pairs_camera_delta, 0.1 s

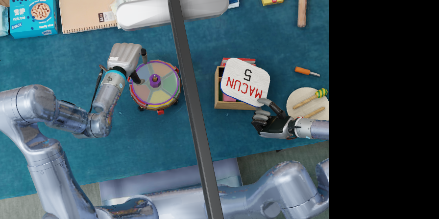R 292 -31 1143, -46 -87 18, -26 32 91, 7, tips -8 106 109, -23 111 141, -29 85 92, -45 83 82, -60 78 70. L -63 -114 1078, 48 29 82, 12 -96 27, 50, tips -1 88 124, 15 129 146, 19 66 66, 34 65 59, 50 71 53. Camera 1221, 0 -29 -96

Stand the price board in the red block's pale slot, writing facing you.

R: position x=-3 y=-19 z=-17 rotation rx=-2.2 ry=-7.2 rz=+11.5 grip=-7 thumb thumb_x=+0 thumb_y=+0 thumb_z=+1 index index_x=+0 index_y=+1 index_z=+0 | L: position x=+0 y=+0 z=+0 rotation rx=-0.1 ry=+0.0 rz=+0.1 grip=+5 thumb thumb_x=+0 thumb_y=+0 thumb_z=+0 index index_x=+0 index_y=-1 index_z=+0
